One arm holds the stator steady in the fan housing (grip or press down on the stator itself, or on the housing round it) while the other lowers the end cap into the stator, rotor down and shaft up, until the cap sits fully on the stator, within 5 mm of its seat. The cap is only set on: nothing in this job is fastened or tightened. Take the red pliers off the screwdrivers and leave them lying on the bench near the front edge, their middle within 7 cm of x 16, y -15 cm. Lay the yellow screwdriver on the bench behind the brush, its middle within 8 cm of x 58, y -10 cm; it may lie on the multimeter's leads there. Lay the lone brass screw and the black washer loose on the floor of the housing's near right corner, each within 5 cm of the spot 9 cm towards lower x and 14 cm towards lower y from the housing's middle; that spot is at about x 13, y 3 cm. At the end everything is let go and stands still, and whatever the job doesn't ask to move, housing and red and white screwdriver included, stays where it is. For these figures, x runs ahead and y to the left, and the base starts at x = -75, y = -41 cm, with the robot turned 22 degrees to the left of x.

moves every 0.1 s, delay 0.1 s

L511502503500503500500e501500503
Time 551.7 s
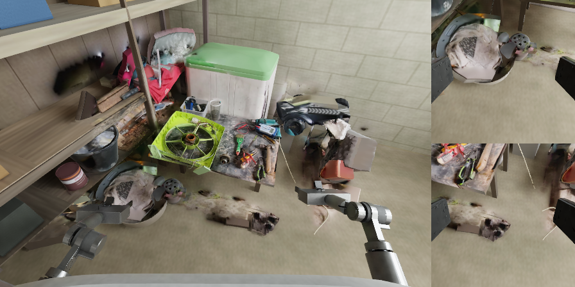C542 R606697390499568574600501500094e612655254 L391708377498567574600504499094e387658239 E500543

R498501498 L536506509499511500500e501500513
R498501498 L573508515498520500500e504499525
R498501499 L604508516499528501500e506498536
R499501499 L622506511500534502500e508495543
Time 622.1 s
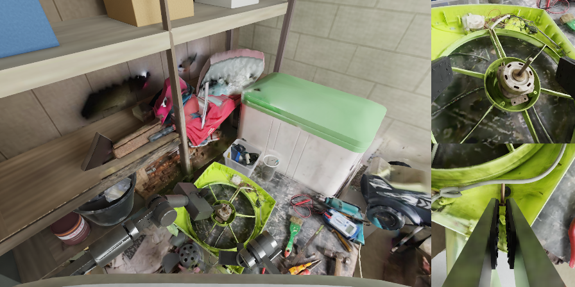C542 R523736331502595532600500496005e576656249 L499702383561564546560500420094e403649283 E500543

R498502500
hold
hold
hold
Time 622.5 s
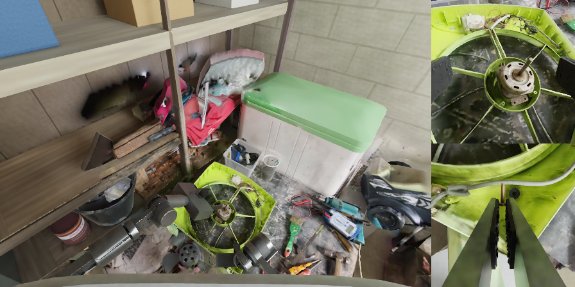C542 R521737331501594533600499500005e576656250 L499702383561564546559500420094e403649283 E500543

R500504502
R500508503
R500508503
R500507503
R500507503
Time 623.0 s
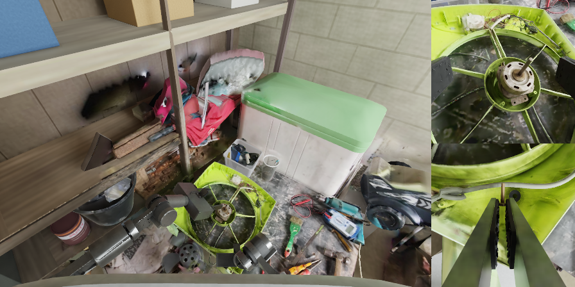C542 R521740332501594533600499500005e575656251 L499702383561564546559500420094e403649283 E500543

R499506502
R499506502
R500505502e505500508
R500504502e506500508
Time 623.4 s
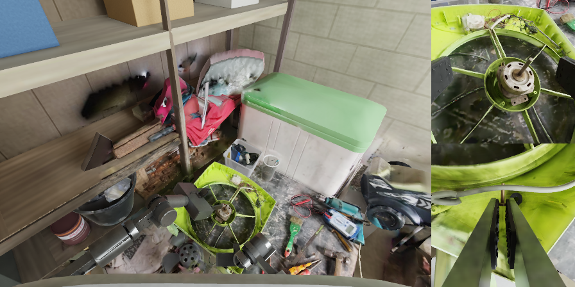C542 R521742333501594533600499500005e575656252 L499702383561564546559500420094e403649283 E500543

R500504502
R500504501
R500503502
R500503502
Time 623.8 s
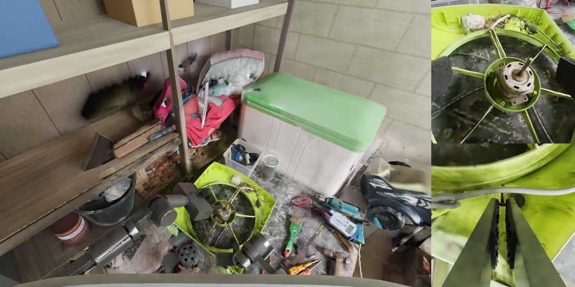C542 R521744334501594533600499500005e576656254 L499702383561564546559500420094e403649283 E500543

R500503501
R500503501
R500503501
R500503501
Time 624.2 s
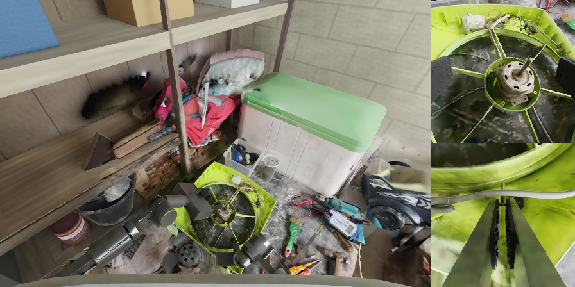C542 R522745335501594533600499500005e576655255 L499702383561564546559500420094e403649283 E500543

R499503501e504500506
R499503501e505500507
R500502501
R501503501
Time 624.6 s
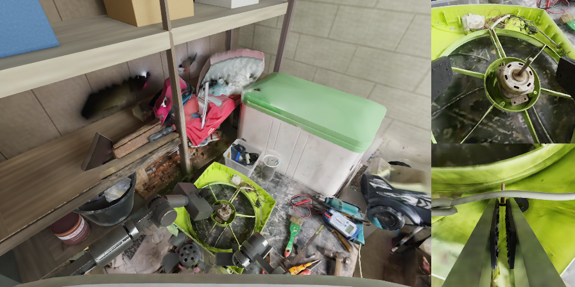C542 R521746335501594533600499500005e577655257 L499702383561564546559500420094e403649283 E500543

R500503501
hold
hold
hold
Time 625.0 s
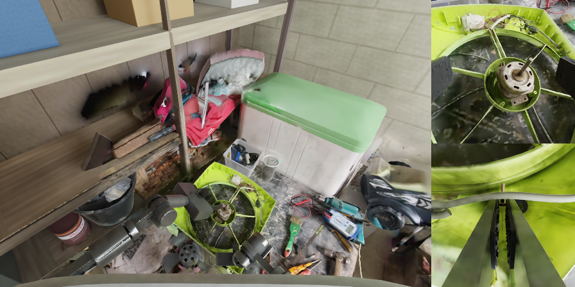C542 R521747335501594533600499500005e577655257 L499702383561564546559500420094e403649283 E500543

hold
R500500500501500500516
R500500500501500500516
R500500500500500500505
hold
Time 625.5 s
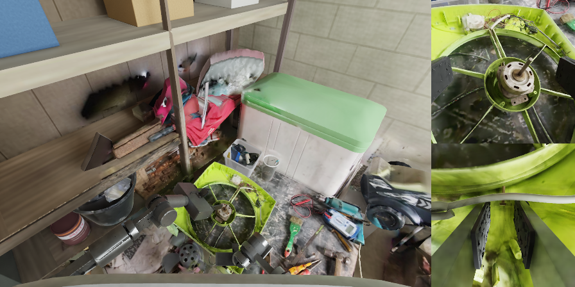C542 R521747335501594534600499500020e577655257 L499702383561564546559500420094e403649283 E500543

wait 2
R500491497
R500483494
R502472490
R504463487500501500500
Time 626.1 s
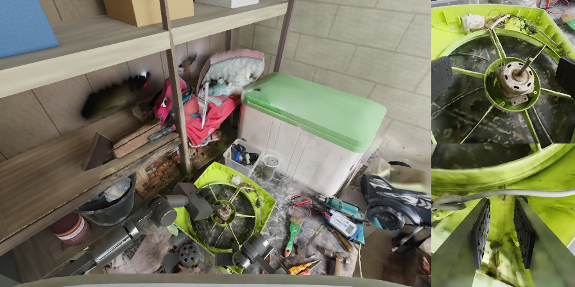C542 R520741333500594534600500500020e578656255 L499702383561564546560500420094e403649283 E500543

R518464491498508501500
R532467496496513502500
R540470499496516502500
R542471501496517503500
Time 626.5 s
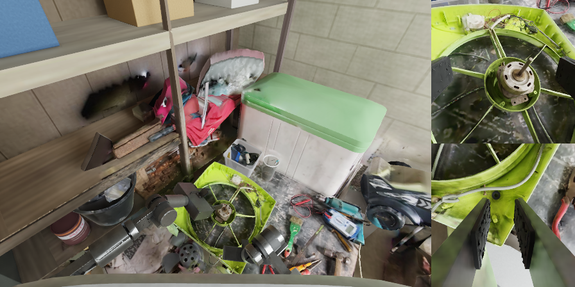C542 R530726331503595531599501486020e582657252 L499702383561564546559500420094e403649283 E500543

R543472501496516503500
R543472501496517502500
R542472501496517502500
R541472501496516503500
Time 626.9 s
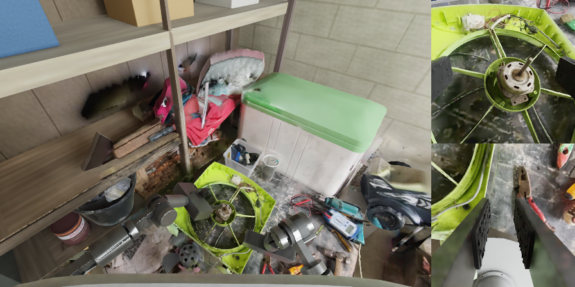C542 R548713330506597523592503461020e587657252 L499702383561564546559500420094e403649283 E500543

R542472501496517503500
R542472501496517503500
R524484501498509502500
R505496500
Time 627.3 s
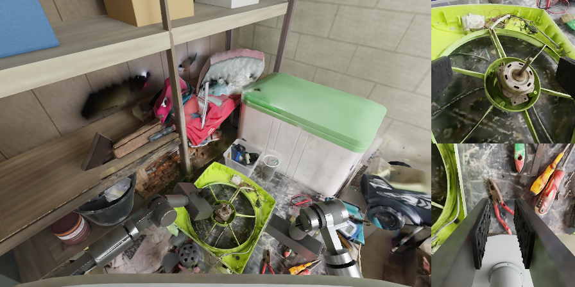C542 R566702331507598516580505440020e591657255 L499702383561564546559500420094e403649283 E500543

R499500499
hold
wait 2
R505506502499502500500e502500501
R517521506497507501500e507500501
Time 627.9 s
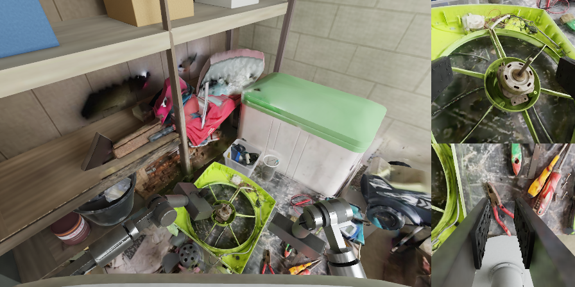C542 R567702331507599516579505439020e592657255 L499702383561564546559500420094e403649283 E500543

R531539509495513502500e514500499
R545554508494518503500e520500497
R554561504494521504500e524500496
R557560499495522504500e525500496
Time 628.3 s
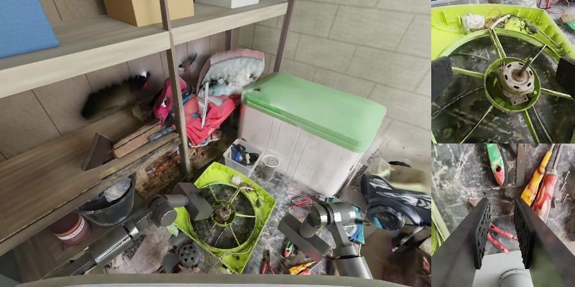C542 R578717334505599509567503426020e597657255 L499702383561564546559500420094e403649283 E500543

R553553494495521503500e522499496
R543542492496517502500e517499498
R526525494498510501500e511499498
R510508498500504500500e505500498
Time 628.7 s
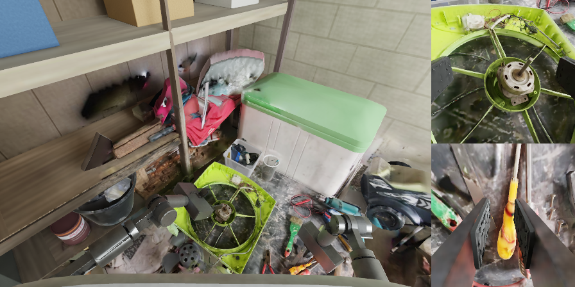C542 R602741331502600500541499409020e606656254 L499702383561564546559500420094e403649283 E500543

R502501500
hold
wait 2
R500502500
R501503500
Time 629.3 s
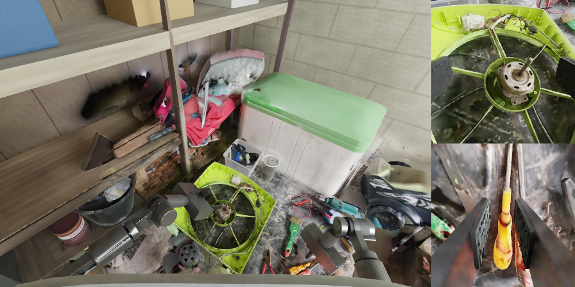C542 R603742331502600500539499408020e608656253 L499702383561564546559500420094e403649283 E500543

R500503500
R500503500
R500503500500499501500
R500503500
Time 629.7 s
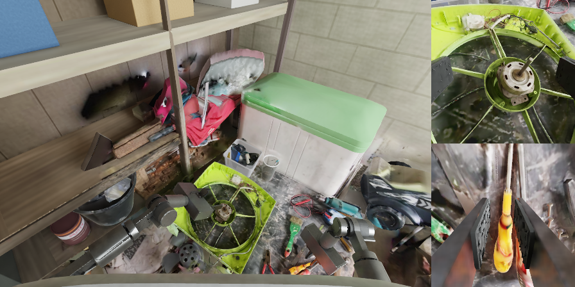C542 R603744331502600500538500408020e608656253 L499702383561564546559500420094e403649283 E500543

hold
R500502500
R500503500
R501503500
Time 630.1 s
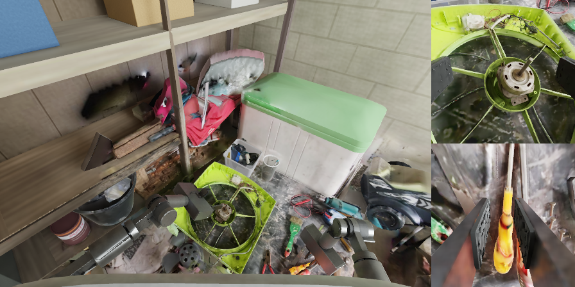C542 R603745331501600500539500408020e608656253 L499702383561564546559500420094e403649283 E500543

R500503500
R500503500
R500503500
R500503500
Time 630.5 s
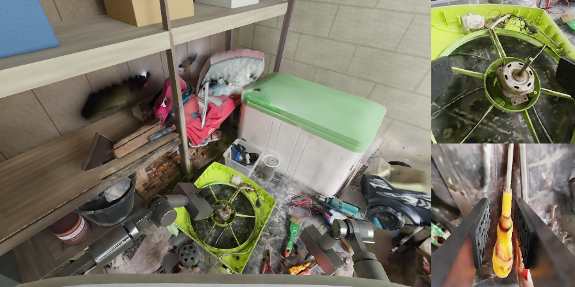C542 R603746331501600500539500408020e608656253 L499702383561564546559500420094e403649283 E500543

R500503500
R500503500
R500503500
R500503500
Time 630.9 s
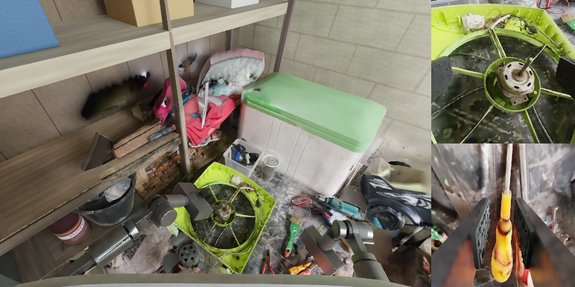C542 R604747330501600500538500408020e608656253 L499702383561564546559500420094e403649283 E500543

R500503500
R500503500
R500503500
R500503500
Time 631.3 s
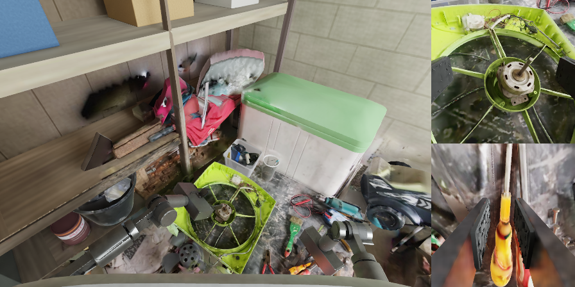C542 R604749330501600500538500408020e608656253 L499702383561564546559500420094e403649283 E500543

R500503501
R500503501
R500503500
R500503500
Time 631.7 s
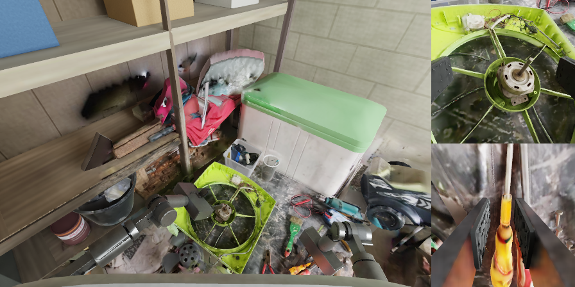C542 R604750330501600500538500408020e607656254 L499702383561564546559500420094e403649283 E500543

R500503500
R500503500
R500503500
R500503500
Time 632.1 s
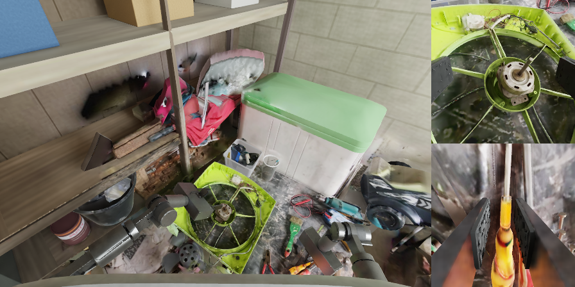C542 R604751331501600500538500408020e607656254 L499702383561564546559500420094e403649283 E500543

R500503500
R500502500
hold
hold
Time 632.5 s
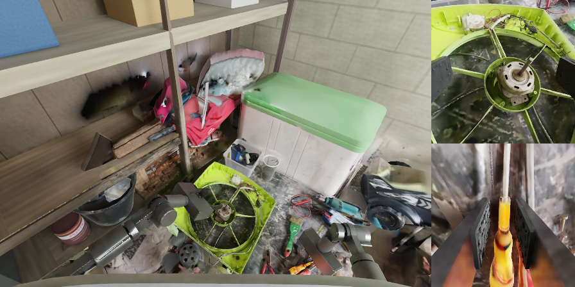C542 R604752330501600500538500408020e607656254 L499702383561564546559500420094e403649283 E500543

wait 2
R500500500500500500480
R500500500500500500480
R500500500500500500488
R500500500500500500488
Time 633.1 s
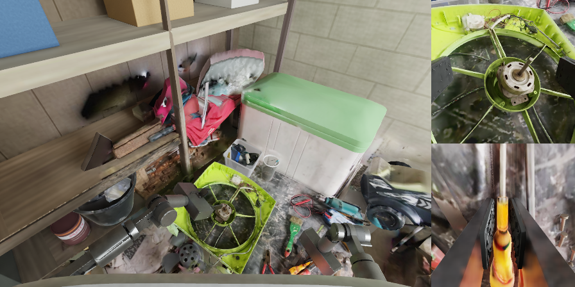C542 R604752330501600500538500408013e607656254 L499702383561564546559500420094e403649283 E500543

R500500500500500500488
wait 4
R500492500
R500483500
R502472506501501500490
R502463512502502500490
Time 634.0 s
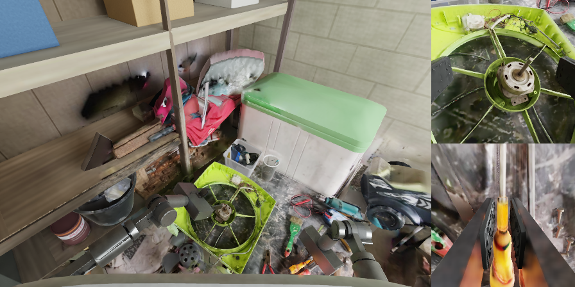C542 R603747331501600501539500408013e607656254 L499702383561564546559500420094e403649283 E500543

R506466524505504501490
R508471536508505501490
R509472540509506501490
R508472540509506501490
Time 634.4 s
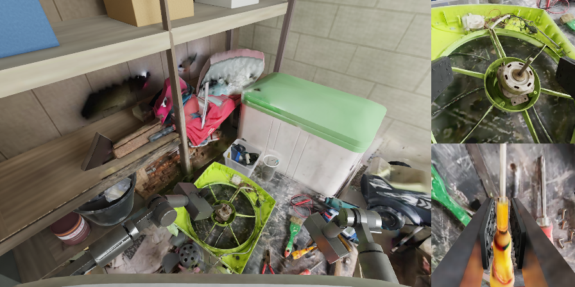C542 R606733342500600509533508406013e609655258 L499702383561564546559500420094e403649283 E500543

R509472540508506501490
R509473540508507502490
R509472541509507502490
R509472540509506501490
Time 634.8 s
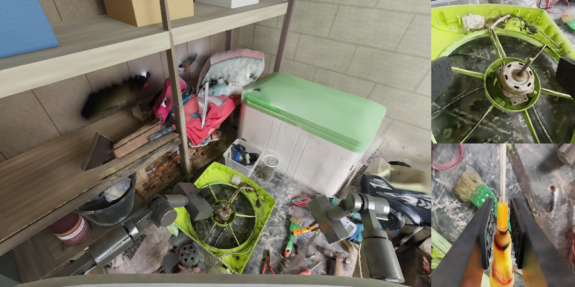C542 R610721360500598522524521405013e609653265 L499702383561564546559500420094e403649283 E500543

R505484523505503500490
R501496505
hold
hold
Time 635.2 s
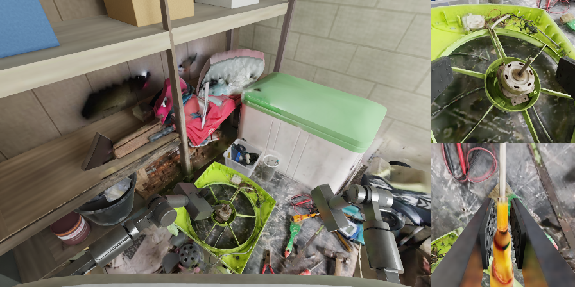C542 R611715369500596529520528406013e610652269 L499702383561564546559500420094e403649283 E500543

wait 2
R500503503e500500501
R499509512502501501490e500498505
R498516522504501502490e501497508
R498522529505501502490e502495513
R499526534506503502490e502494516
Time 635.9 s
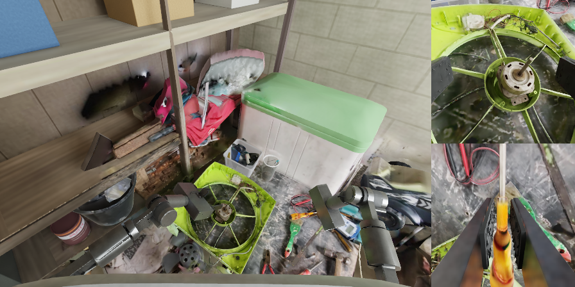C542 R611721375499595532518532407013e610651272 L499702383561564546559500420094e403649283 E500543

R501529536507504502490e502493518
R504529534507504502490e502492519
R507529531507505501490e502491519
R510527527507506500490e502491518
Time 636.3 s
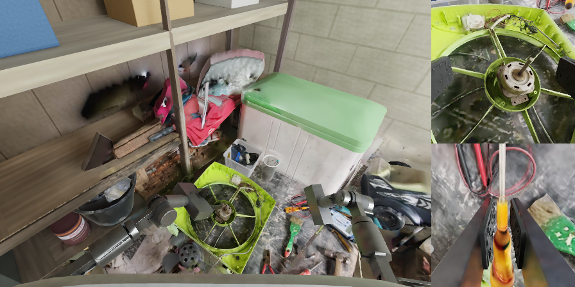C542 R612734389498591541511541410013e611648279 L499702383561564546559500420094e403649283 E500543

R513523521506506500490e502492516
R513518515505506500490e502493514
R510513510503504499490e501494510
R507508505502502499490e501496507
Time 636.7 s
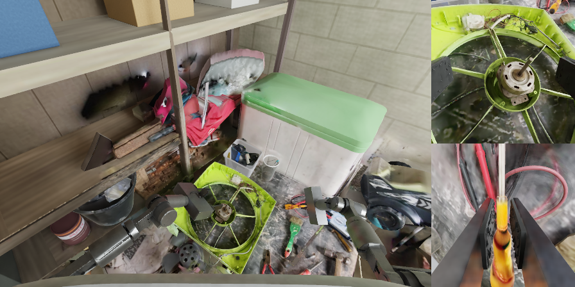C542 R617743397503587549504548413013e612645285 L499702383561564546559500420094e403649283 E500543

R503502503e501499502
hold
hold
hold
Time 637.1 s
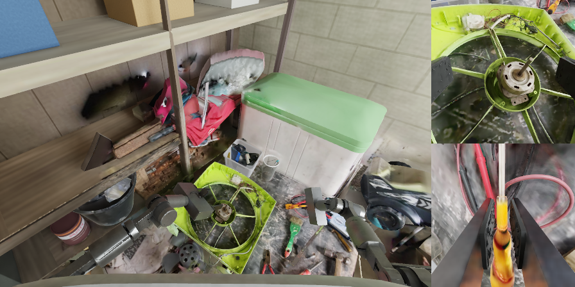C542 R619744398504587550504550413013e612644286 L499702383561564546559500420094e403649283 E500543

hold
R500502500
R500505500
R500505500
R500504501
R500504501
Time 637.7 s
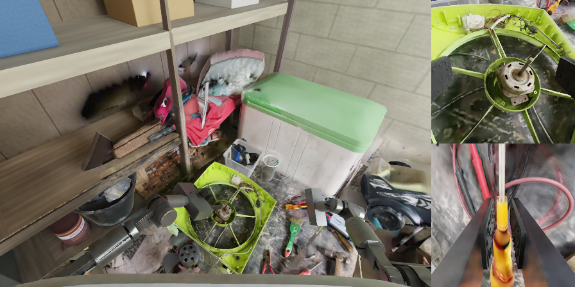C542 R619746398504587550503550413013e612643287 L499702383561564546559500420094e403649283 E500543

R500503501
R500503500
R499503500
R499503500
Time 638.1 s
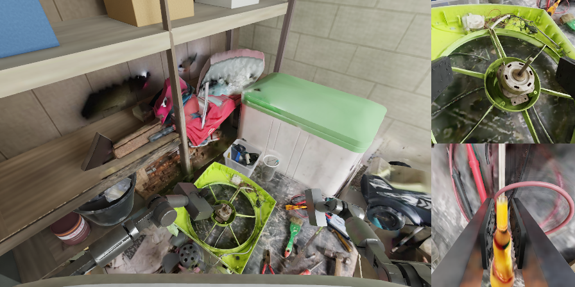C542 R620748398504587550503550413013e612643288 L499702383561564546559500420094e403649283 E500543

R499503501
R500503501
R500503500
R500503500
